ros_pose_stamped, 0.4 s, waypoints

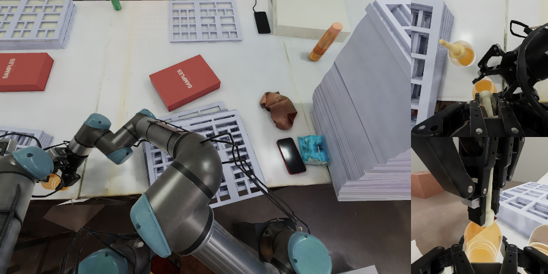R 282 559 57, -57 68 -47, 77 64 1, 60. L 281 560 125, 0 0 -100, 0 -100 0, 27. Camera 133 19 804, 37 -6 -93, -7 -100 4
right_pose: {position: {x: 0.2818, y: 0.5586, z: 0.0571}, orientation: {x: -0.361, y: -0.777, z: -0.221, w: 0.467}}
right_gripper: {position: 0.0598}
left_pose: {position: {x: 0.2813, y: 0.5597, z: 0.1250}, orientation: {x: 1.000, y: -0.002, z: -0.001, w: 0.000}}
left_gripper: {position: 0.0270}

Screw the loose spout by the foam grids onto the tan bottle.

right_pose: {position: {x: 0.2806, y: 0.5576, z: 0.0556}, orientation: {x: -0.362, y: -0.777, z: -0.218, w: 0.467}}
right_gripper: {position: 0.0202}
left_pose: {position: {x: 0.2804, y: 0.5595, z: 0.1258}, orientation: {x: 0.989, y: -0.147, z: 0.000, w: 0.000}}
left_gripper: {position: 0.0000}
